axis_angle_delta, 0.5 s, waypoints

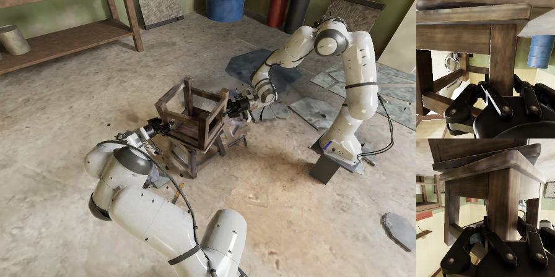R 552 -119 381, 43 89 -11, -90 44 0, 59. L 681 144 398, 2 -100 -6, 100 2 -4, 52. Camera -89 596 1214, 48 -47 -74, -69 -72 0

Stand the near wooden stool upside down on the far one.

right position: 2.3 -0.7 0.4; rotation: -0.40 -0.31 -0.86 2.3; gripper: 1.8
left position: 1.0 -0.3 -1.3; rotation: 0.77 -0.64 -0.07 4.5; gripper: 1.3
